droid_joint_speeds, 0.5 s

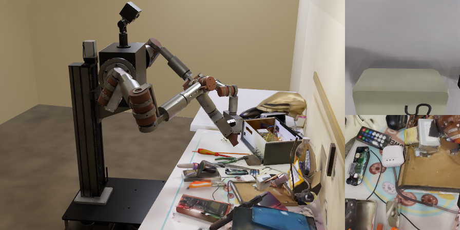R joints -29 14 42 -120 72 77 38, 619 -429 232, 55 16 -82, 29 -96 0, 72. L joints -143 -100 148 -52 -39 90 -88, 648 68 17, 0 0 -100, 44 -90 0, 72. Torso joints 465. Base. Camera 531 -1906 869, -10 93 -34, 99 11 0

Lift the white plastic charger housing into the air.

[0.00, 0.00, 0.00, 0.00, 0.00, 0.00, 0.00, 0.00, 0.00, 0.00, 0.00, -0.01, 0.00, 0.00, 0.00, 0.00, 0.000, 0.000, 0.000, 0.000]
